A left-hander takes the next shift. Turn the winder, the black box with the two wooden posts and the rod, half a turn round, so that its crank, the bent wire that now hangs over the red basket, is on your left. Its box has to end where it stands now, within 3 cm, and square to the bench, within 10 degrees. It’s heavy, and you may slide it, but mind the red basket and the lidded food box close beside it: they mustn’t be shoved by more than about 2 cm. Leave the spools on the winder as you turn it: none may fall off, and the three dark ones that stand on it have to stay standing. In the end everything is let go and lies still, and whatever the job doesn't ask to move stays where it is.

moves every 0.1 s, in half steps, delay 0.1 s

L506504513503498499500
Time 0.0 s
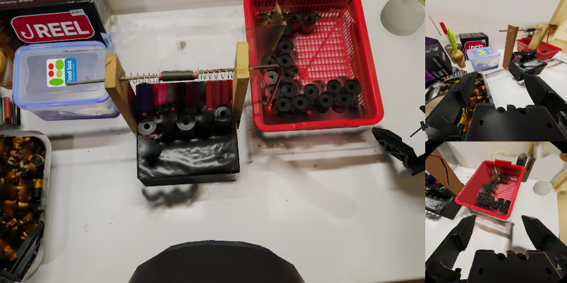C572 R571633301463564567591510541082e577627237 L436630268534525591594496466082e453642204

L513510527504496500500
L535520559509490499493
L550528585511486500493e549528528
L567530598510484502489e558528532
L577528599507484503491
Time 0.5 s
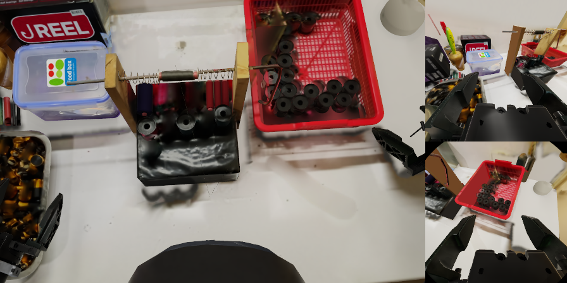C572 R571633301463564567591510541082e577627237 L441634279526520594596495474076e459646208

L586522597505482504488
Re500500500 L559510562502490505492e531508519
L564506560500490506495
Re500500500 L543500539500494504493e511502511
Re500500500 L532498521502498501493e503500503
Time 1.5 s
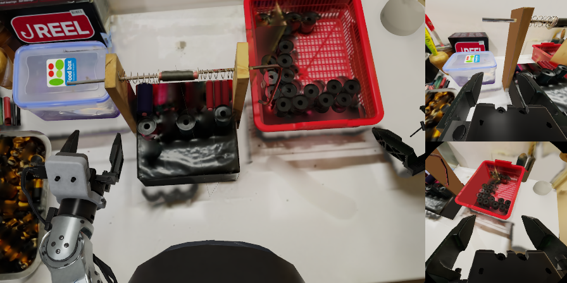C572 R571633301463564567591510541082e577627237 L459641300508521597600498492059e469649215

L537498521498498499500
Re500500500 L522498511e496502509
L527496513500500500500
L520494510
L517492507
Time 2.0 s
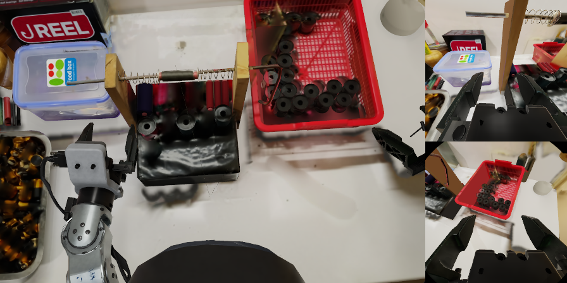C572 R571633301463564567591510541082e577627237 L464642303506523597600498495059e470650218

L509494504
L507492503
L507492503
L508490501
L508492501
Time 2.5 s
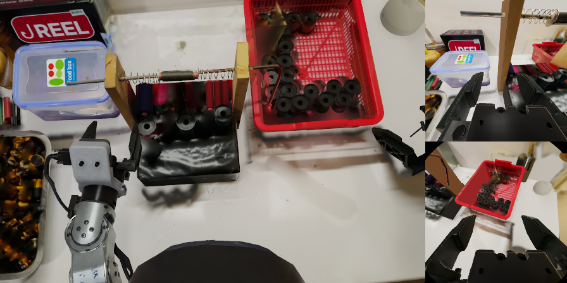C572 R571633301463564567591510541082e577627237 L464642303506524597600498494059e470650218

L504492501
L502496501
hold
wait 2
L502500518496494500493
L502498538494486500493
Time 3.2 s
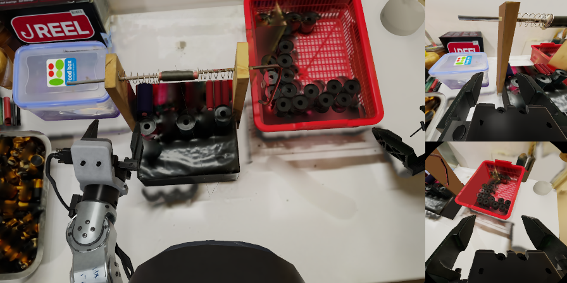C572 R571633301463564567591510541082e577627237 L465641304506522597600499494058e470650220

L505504553487482499486
Re507494494 L504514534487488499488e508498544
Re507492492 L503516536487488501493
L503514536489490500487
Re503496497 L505508530492494499488e504494534
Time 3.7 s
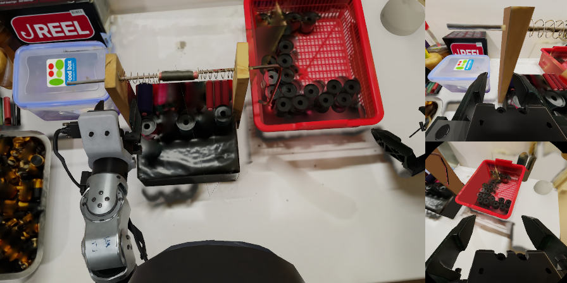C572 R570633301462565567591510541082e578626236 L465640313496526596600499505042e473650231

L501512524491494501493
L503506519494498500466
L505504515496500499466
L500506506496500499480
L499506504496498499486
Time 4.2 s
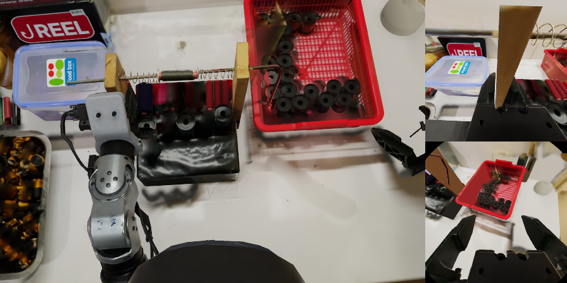C572 R570633301463564567591510541082e578626236 L467640318494530595600498507016e473649236

L499506504498506499486
L496506505497512501486
L498504506497528501490
L500506506496542499490
L509506506496550499490
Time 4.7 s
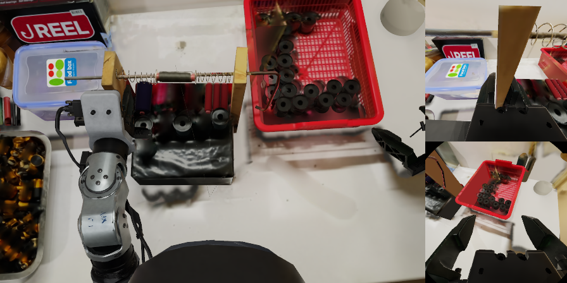C572 R571633301463564567591510541082e578626236 L466640318500530596600499500016e470649237

Re507492492 L517506505497554497490
Re507492492 L530506501497556497490
L537504500497558497490
R486502503503494503500 L545504496496558494490
R477502504505488504500 L550504494496558494490
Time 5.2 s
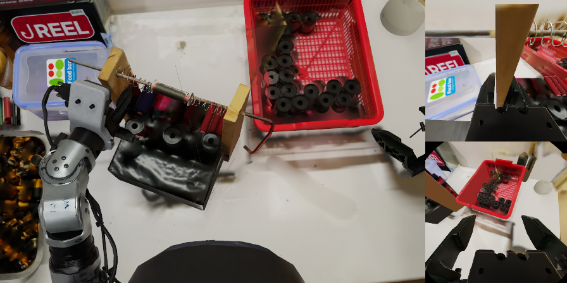C572 R570633301462564567590510541082e579625235 L469640320538530588592500460016e456645239

R445506508511470511495 L556504490498558495490
R414510511515456517495 L559502487497560497490
R396512512518448520492 L561502483497560497490
R394508512520446521495 L562502479495558496490
R392508511522444522493 L563502478497558497490
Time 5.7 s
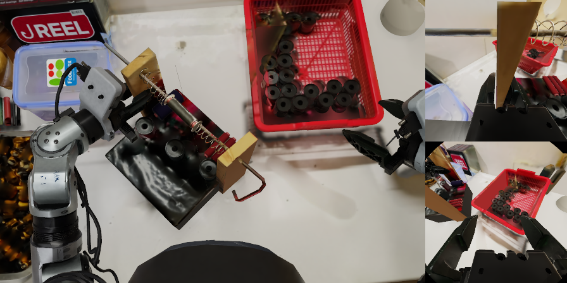C572 R558635303444555561579514560075e575629236 L479640320567531568571499430016e450641244

R392508511522444522495 L562502475497558497490
R393508509522446522493e478506528 L559502472497558497490
R393510509520446521495e477500536 L557502471496556499490
R391508508521446523493 L556502468498556499490
R393508509520446525495 L555502466498558499490
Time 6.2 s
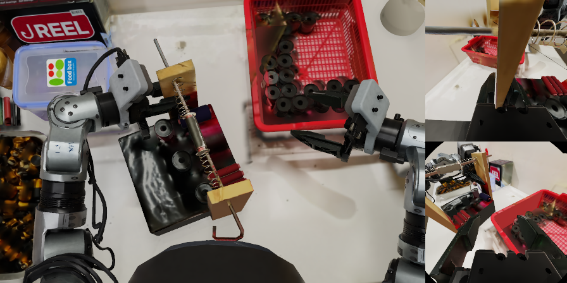C572 R533637305413535536542511590064e568633243 L495641315590530531533498406016e451635254

R405508505517450522494 L547500467496552499490
R418510506516456519500 L540500471498548499490
R443508503512470513500e471478545 L524500477498534499490
R462506502506482511500e486478531 L516500483498524499490e503476519
R480498501505492509500 L504500489498512499490e494484510
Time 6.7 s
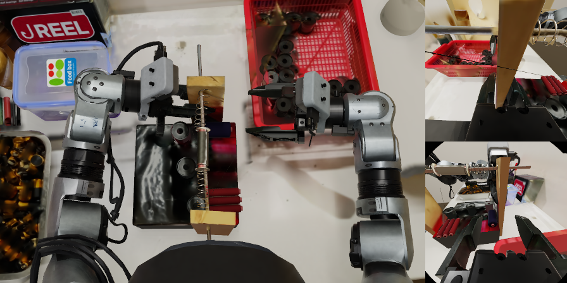C572 R516640306402521507508504600057e558631255 L505641310595530500501498400016e457630262

R488490504503498508500 L501498492496508499490
R493488506503500508500 L500496494
R493484506503502508500 L500498496
R495484507503502508500 L500498496
R493482506504502506500 L498498495
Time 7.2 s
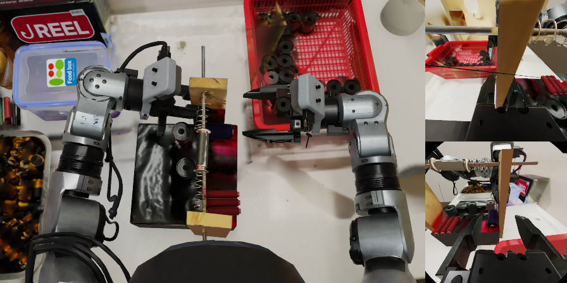C572 R514641306402519504505503600057e558629256 L506641309595530497497498400016e456628263

R496490505 L500498496
R497492503 L499498497
R499496502
hold
hold
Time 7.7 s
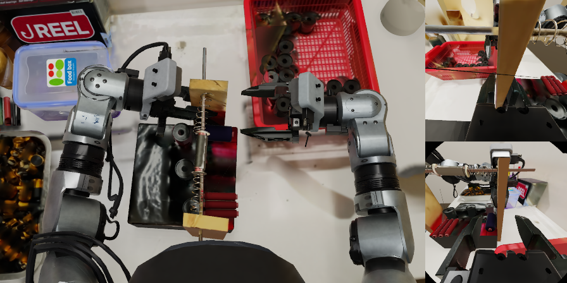C572 R514639306402517505506503600057e558629256 L506641308595530495495498400016e456628263

hold
R497498503 L499498502500498500540
R492498503 L499498502500498500540
R477500504 L488496508506494500538
R464502503 L478492511509494499519
R447502505498500499487 L445492513507484499510
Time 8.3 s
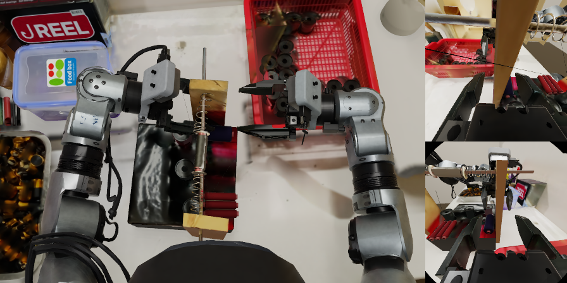C572 R513639307402517506506502600057e558629257 L505642307595530493495494400055e456628263

R439502506498500499487 L421490514505474498506e443494471
R438504503498500499481e483496510 L396484517505458498509e423498450
R441504502501500498486e483494510 L389478518507448494507
R458502498500498500461 L386472517507438492509
R472500500500498500467 L380462521512432492507
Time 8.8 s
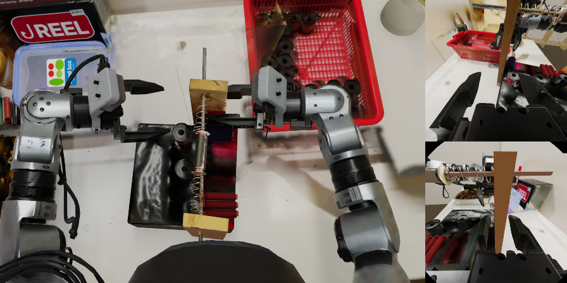C572 R501639308402518506507503600033e554629259 L486643309594531515518494402068e443629254

R487500499500500500482 L375458517514430491508
R489500500497500501486 L374456514517428490506
R495500502497506501486 L366452511517428490506
R500500504497514501486 L366450507519430490500
R512500509499532502490 L374452504518440492500
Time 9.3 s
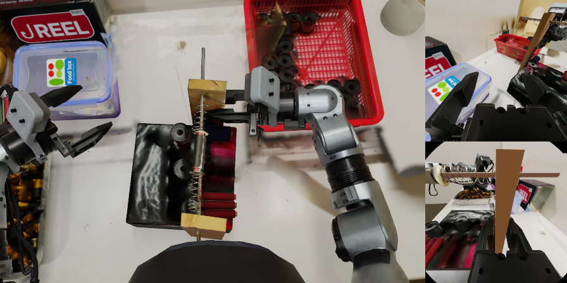C572 R498639308402518506506502600015e553629259 L458640310574526562565495424078e433630235

R525500514499548502490 L384456499517446494500
R532498517497558501490 L414464500515462495500
R536498517497560501490 L438472499512474498500
R538498513498562499490 L463482500506484500500
R539498511498562499490 L477492499504490501500
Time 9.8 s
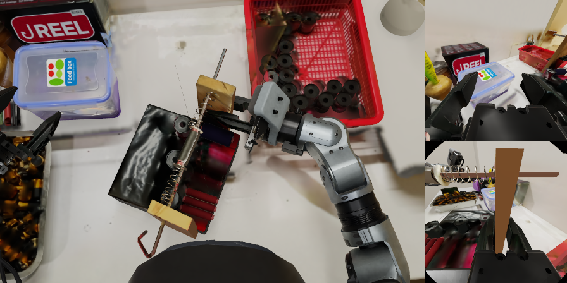C572 R502639309410517539540502592015e558637246 L436634310550516585587495450079e432630227

R536500506498562499490 L487492499504494501500e504506500
R537500504501562498490 L491494501
R537500500501562498490 L489494500
R533500494501562498490 L491494501
R530500488501562498490 L494496500
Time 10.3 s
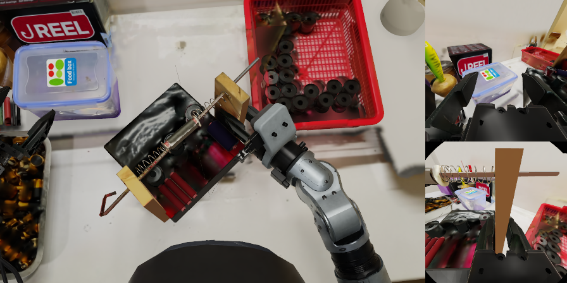C572 R508639308434519573575503566015e556643234 L434633310547515587588495453079e433631227

R527500485501562498490 L496498500
R523500481499560497490
R520500478500560496490
R517502485501542496490e467504474 Le500500500
R514500493501522496490e493500491 Le500500500
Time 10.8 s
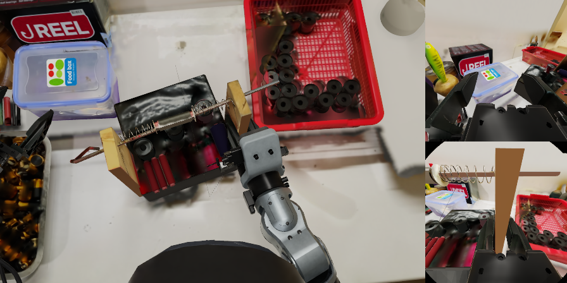C572 R511639305469520593595502531015e546646224 L434633310547515587588497453079e432631227

R511500489501524498490
R510500491500522500490e488500491 Le500500500
R509500493501516498490e498500495 Le500500500
R508500497501508498490e512500503 Le500500500
R508500490500522500490
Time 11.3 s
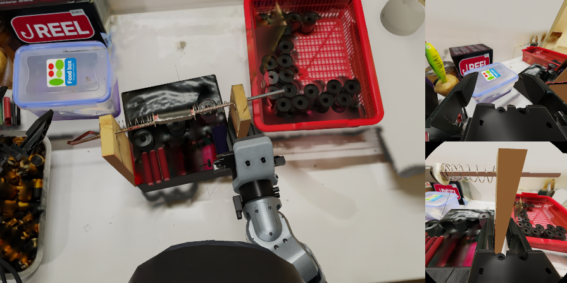C572 R512639303480520596598500520015e545646224 L434633310546515587588497453079e432631227

R508500490500520500490e490500494 Le500500500
R510500491503520499490
R509500493503512499490e501500498 Le500500500
R509500493503516499490
R509500495500512500490
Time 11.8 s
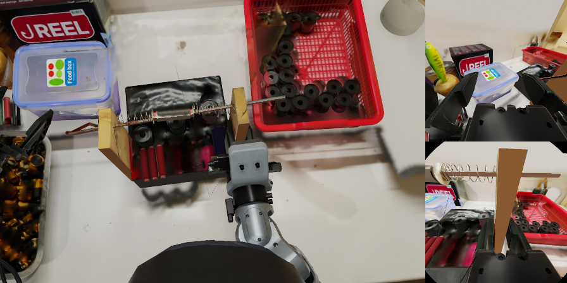C572 R512639302488520597599500512015e544646224 L434633310546515587588497453079e432631227

R508500497501510498490
R508500497501508498490
R508500497501508498490
R509500499501506498490
R509500499
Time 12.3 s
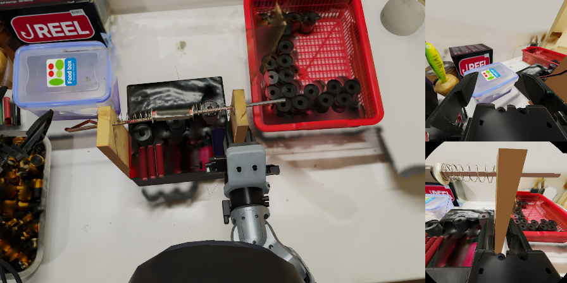C572 R512639302491520598600500509015e543646224 L434633310547515587588497453079e432631227

R508500501
R506500500
R506500500
R506500500
R504500500
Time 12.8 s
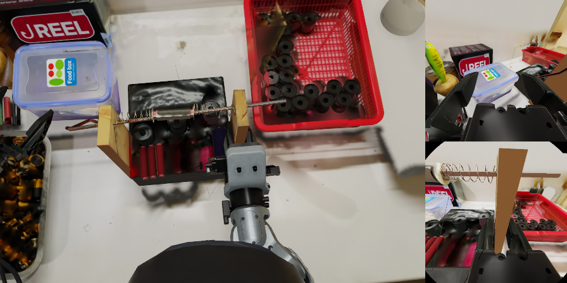C572 R512639301492520598600500508015e543646223 L434633310547515587588497453079e432631227

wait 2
R502500501500502500540
R502500501500500500540
R492500499499496502540
R475502497498488506538
R478502496498490506525
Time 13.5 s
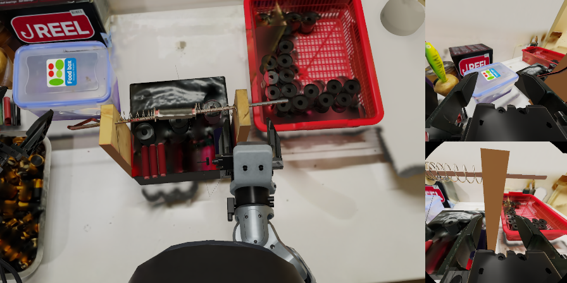C572 R516639302498519598600497502064e543646223 L434633310547515587588497453079e432631227

R484502498499494504511
R492500499
R496502500
R498502499
hold
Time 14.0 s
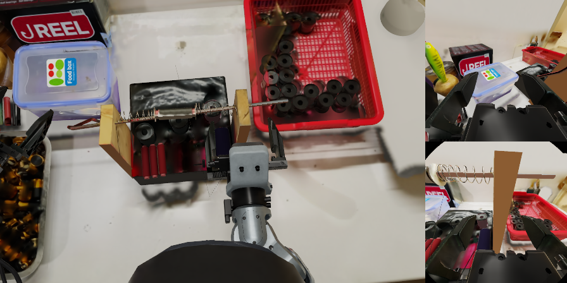C572 R514639302495519598600499506081e543646223 L434633310547515587588497453079e432631227

R500500500500492500500
R501500498500486500500
R508500490500470500500
R513502484500458500500
R522500472501450503500
R527494465502448505500
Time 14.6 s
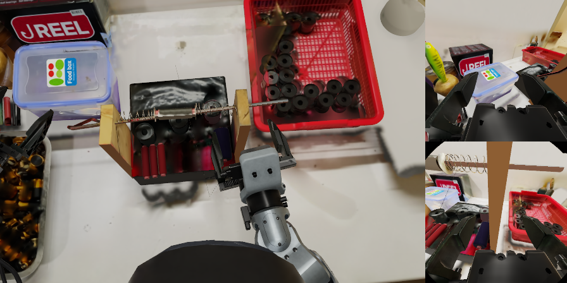C572 R514641299474521594596499527081e553644221 L434633310547515587588497453079e432631227

R550490460502454505500
R566486458505458504500
R580482472507474505500
R585482486507488503500
R571486500
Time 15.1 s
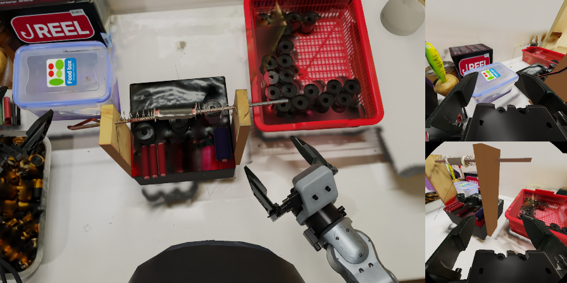C572 R526642290445521581583503555081e570635210 L434633310547515587588497453079e432631227

R554488504504504500500
R535492505
R523496503
R514498503
R512500503
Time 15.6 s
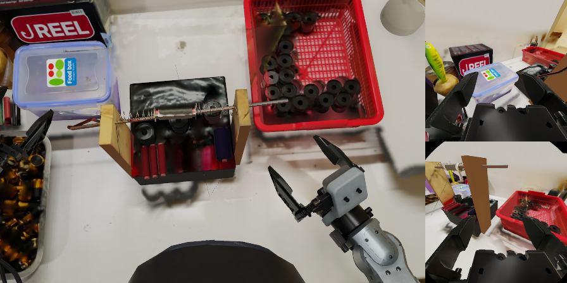C572 R533641290445518582583503555081e572632207 L434633310547515587588497453079e432631227

R512500503
R512500503
R510498502
R507500503
R504500501
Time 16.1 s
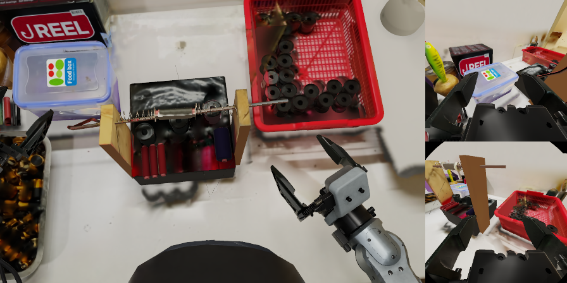C572 R534640290446518582584502555081e572632207 L434633310547515587588497453079e432631227

hold
hold
hold
hold
hold
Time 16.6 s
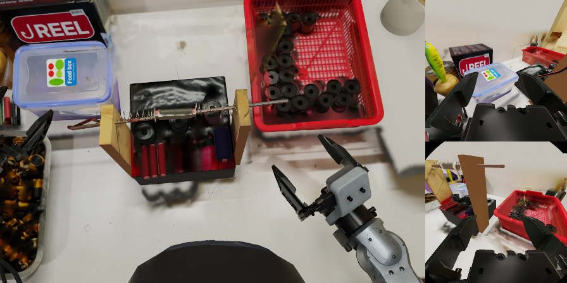C572 R535641290446519582584502554081e572631207 L434633310547515587588497453079e432631227

hold
hold
hold
hold
hold
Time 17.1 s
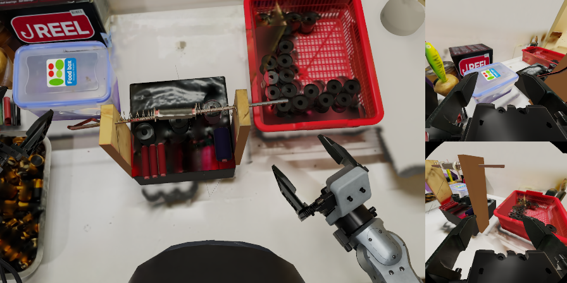C572 R535641290446519582584502554081e572631207 L434633310547515587588497453079e432631227

hold
hold
hold
